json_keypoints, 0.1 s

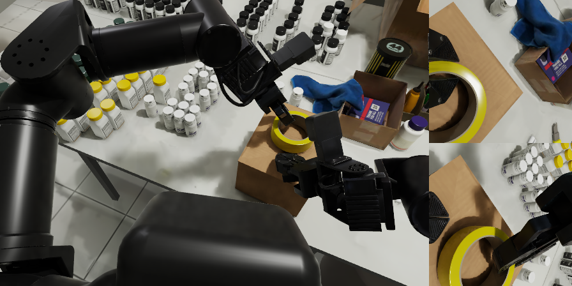R 396 -101 172, 62 38 -68, 52 -85 0, 0. L 524 -106 183, 28 -49 -83, -87 -50 0, 20. Camera 25 -19 726, 57 12 -81, 20 -98 0
{"right": {"points": [320.8, -147.2, 254.4, 390.3, -92.7, 172.5, 400.7, -109.8, 172.5]}, "left": {"points": [490.3, -46.9, 282.4, 506.6, -115.5, 183.3, 541.1, -95.7, 183.2]}}

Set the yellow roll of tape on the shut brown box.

{"right": {"points": [319.4, -146.4, 252.7, 387.4, -91.8, 169.6, 398.0, -108.8, 169.5]}, "left": {"points": [490.0, -45.7, 274.9, 514.8, -108.9, 175.4, 532.6, -98.6, 175.4]}}
